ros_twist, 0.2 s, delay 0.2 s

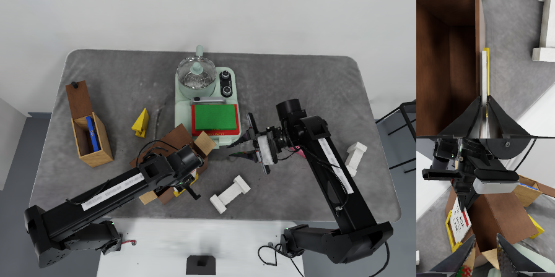R 243 -76 290, -13 88 -45, 86 33 39, 19. L 191 62 163, 19 -17 -97, -73 -69 -3, 3. Camera 4 11 941, 39 -3 -92, 2 -100 4

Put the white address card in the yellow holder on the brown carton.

right_twist: {linear: {x: 0.109, y: -0.051, z: -0.100}, angular: {x: 0.16, y: -0.58, z: -0.27}}
right_gripper: {position: 0.029}
left_twist: {linear: {x: -0.013, y: 0.015, z: 0.056}, angular: {x: -0.02, y: 0.05, z: 0.00}}
left_gripper: {position: 0.018}
